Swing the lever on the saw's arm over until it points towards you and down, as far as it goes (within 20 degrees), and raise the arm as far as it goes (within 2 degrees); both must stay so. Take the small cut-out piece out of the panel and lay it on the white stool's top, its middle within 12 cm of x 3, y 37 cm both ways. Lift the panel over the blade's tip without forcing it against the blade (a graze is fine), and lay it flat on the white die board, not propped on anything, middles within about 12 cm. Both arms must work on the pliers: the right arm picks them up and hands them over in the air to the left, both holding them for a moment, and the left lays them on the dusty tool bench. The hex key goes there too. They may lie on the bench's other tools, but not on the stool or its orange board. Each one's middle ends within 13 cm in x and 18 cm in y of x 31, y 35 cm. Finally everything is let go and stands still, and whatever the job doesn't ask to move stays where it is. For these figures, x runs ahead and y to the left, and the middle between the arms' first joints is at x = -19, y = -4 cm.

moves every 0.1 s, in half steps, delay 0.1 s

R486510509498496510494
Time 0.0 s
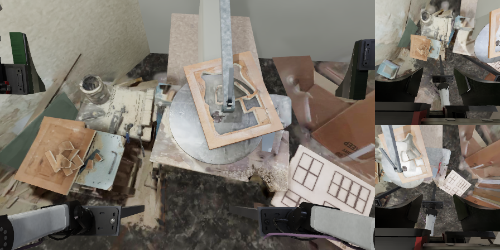C572 R591608304496589545600502504087 L417604307502588548600498499087

R473522521498494518494
R439548547494486542481
R410568569492480562484
R386582589492476580474
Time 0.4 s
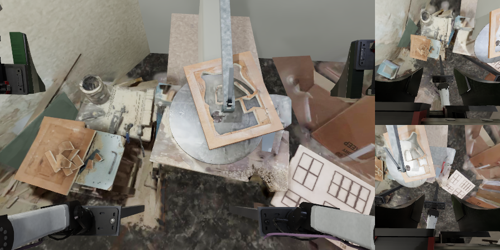C572 R586615308483590540599515508066 L417604307502588548600498499087

R370582598494474591482
R359574602497472595473
R354564605500472598483
R353560603500472600473
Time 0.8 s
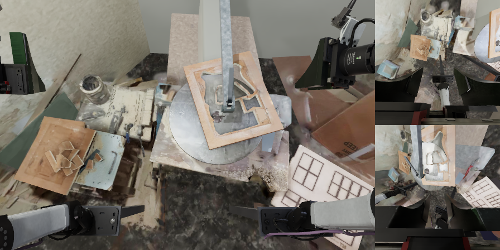C572 R568632322444578528583554515033 L417604307502588548600498499087

R355556599500472602482
R370544588499474594481
R384532576500476588491
R414508554502482570489
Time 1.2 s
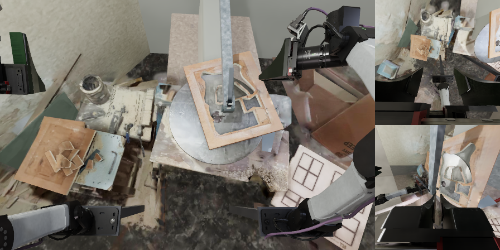C572 R548647336415549518552584519004 L417604307502588548600498499087

R436494536503486556495
R461480519502490539500
R476476507503492527500
R484482499498492520500
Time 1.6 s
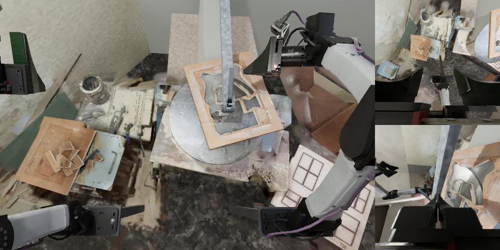C572 R542647342407532516535591523000 L417604307502588548600498499087

R487490493495492515500
R487494491493494513500
R489494492493494513500
R491494492496494509500
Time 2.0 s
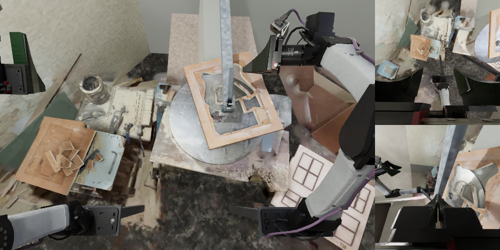C572 R541646342405529515532592522000 L417604307502588548600498499087

R493496494496496507500
R496496497
R498496498
hold
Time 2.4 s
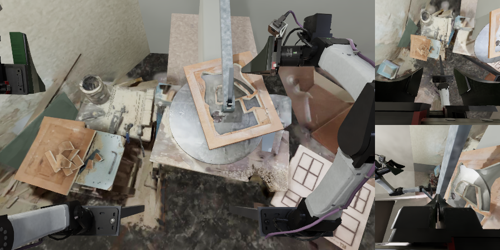C572 R540646341404526513528594522000 L417604307502588548600498499087

hold
hold
R478502500
R455504499
R430508492
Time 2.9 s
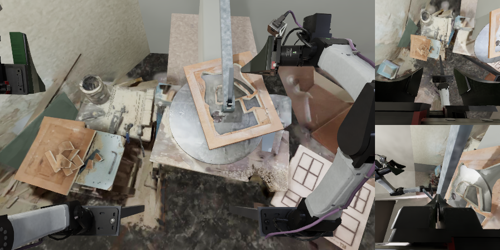C572 R537646340404525512527594520000 L417604307502588548600498499087

R420504490
R446486473513504495500
R476470458522508490500
R498446440546502487500
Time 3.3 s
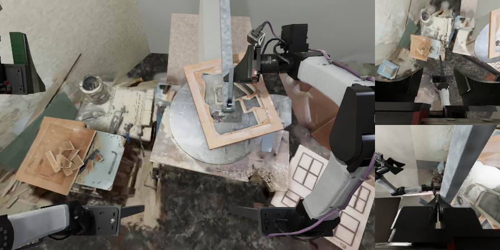C572 R526650332403524506525595517000 L417604307502588548600498499087

R506420432567496483500
R506414422588486479500
R502418400596478479500
R500452382594472478500
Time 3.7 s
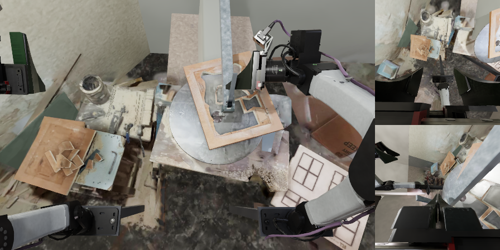C572 R527639322405528512530582549000 L417604307502588548600498499087

R500486371591470476500
R504530380589472473500
R506558391589474473500
R509588418591476474500
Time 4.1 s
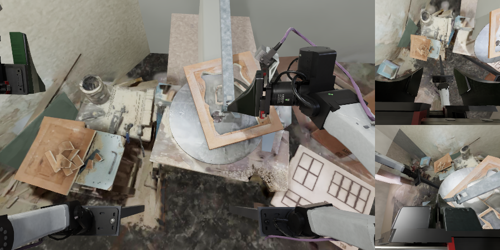C572 R526639300406532508524551582000 L417604307502588548600498499087

R509602445595478474500
R509606486584486478500
R510602512571492482500
R508576538556498487500
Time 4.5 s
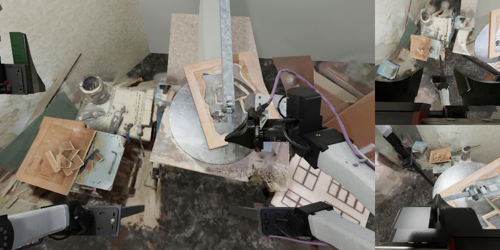C572 R527657289407537506515522596000 L417604307502588548600498499087

R508560549543502490500
R507532544534506493500
R509512535530506494500
R510502529526508495500
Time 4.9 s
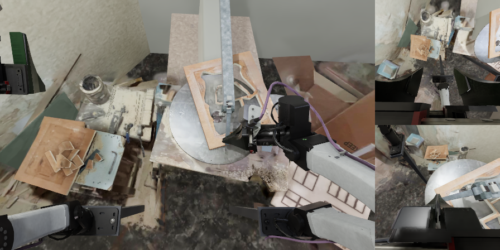C572 R526665291408537507513513598000 L417604307502588548600498499087

R509500526522508494500
R510502522518508493500
R510504520516508493500
R511504518513506495500
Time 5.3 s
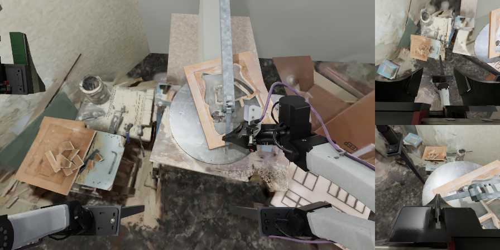C572 R527665293408538510514508599000 L417604307502588548600498499087

R508502512509506496500
R504498509507504497500
R503496505
R502494502
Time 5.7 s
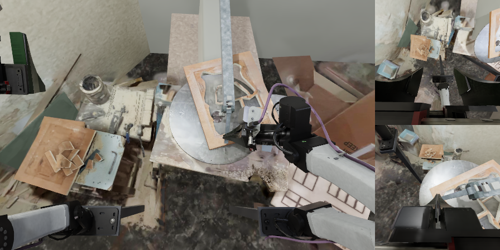C572 R527665294409539513516504599000 L417604307502588548600498499087

R500496500
hold
R498498498
R498498498
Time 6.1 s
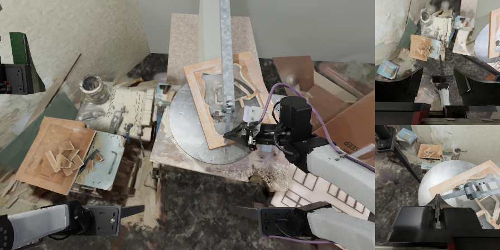C572 R527665295409539514517503599000 L417604307502588548600498499087

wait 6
R509480498496506499500
R519464498493512496500
R528444504484530491514
R534438511473548484508
R528444522464566478513
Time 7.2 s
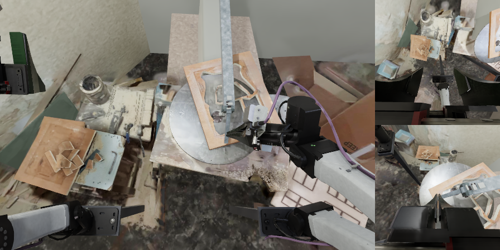C572 R530656296411540523526501597010 L417604307502588548600498499087

R521458529456578475506
R512478529449586471517
R516488534447594471512
R523486539451600470518
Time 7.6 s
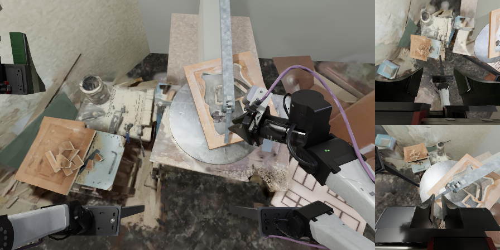C572 R529647300427554542555510583026 L417604307502588548600498499087

R526488542453604468511
R530494545454606466517
R532496541456606465512
R536502546459604463518
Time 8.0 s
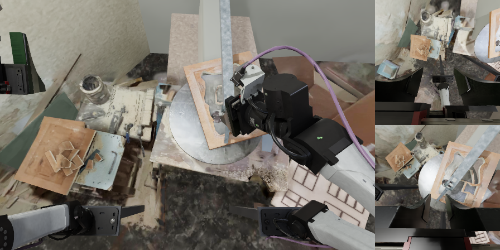C572 R527642307456571555586515550048 L417604307502588548600498499087

R537508546461600461511
R539530551468582467509
R541550551475564470500
R541576551482542478500
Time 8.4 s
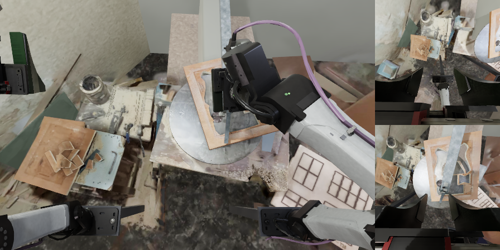C572 R527644316486583553599508513061 L417604307502588548600498499087

R532584562489526483500
R529576557497518487500
R516562552504512493500
R507538534506508493500
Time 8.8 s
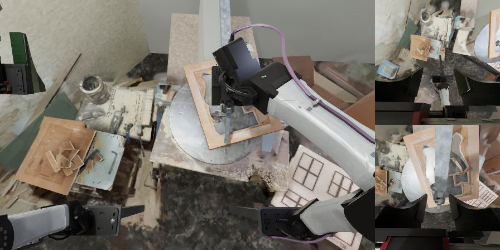C572 R530655322495587549600504503061 L417604307502588548600498499087

R510528522504506493500
R513522517502506492500
R516522513502506490500
R516522509500506490500
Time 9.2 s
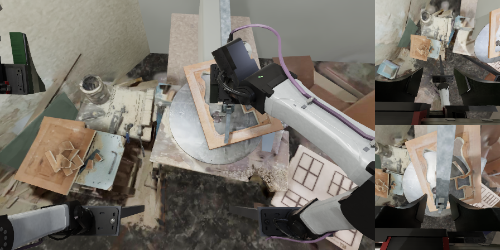C572 R529655324493586551600506503061 L417604307502588548600498499087

R517524508498506489500
R517520508498504491500
R513514505499504494500
R507504504
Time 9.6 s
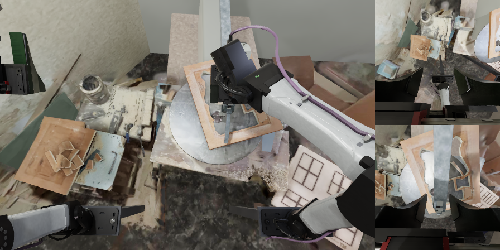C572 R531658325498587550600502501061 L417604307502588548600498499087

hold
hold
hold
hold
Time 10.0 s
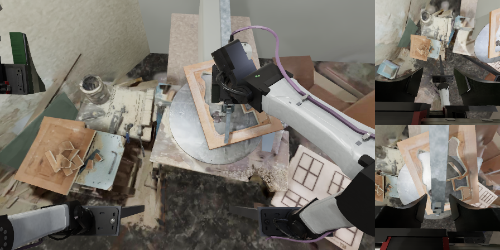C572 R532658325499586551600501500061 L417604307502588548600498499087

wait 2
R498500500500498500460
R498500500500498500460
R498500500500498500460
R494500499500498502468
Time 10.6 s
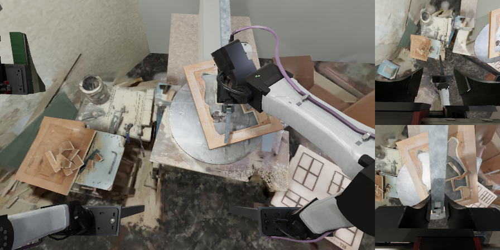C572 R532658326499586551600501500032 L417604307502588548600498499087

R494500499500498502468
R494500499500498502468
R496482501496498501490
R496466501494500501490
R495444503489498502490
R495424505487498502490
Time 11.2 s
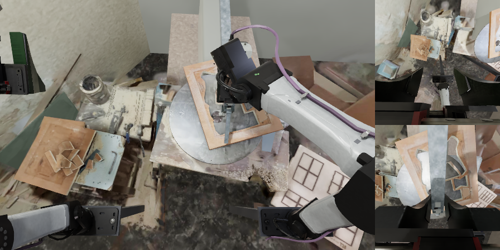C572 R532658325501588547600500499032 L417604307502588548600498499087

R494404509489496504490
R496386511493496505490
R495368515499496506490
R496358520505496507490
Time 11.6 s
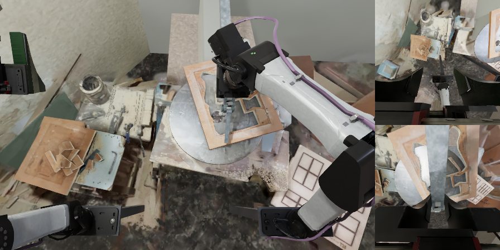C572 R532656325503594533600498499033 L417604307502588548600498499087

R496356522509496508490
R495362524513496509490
R495374524514496509490
R495384524518496510490
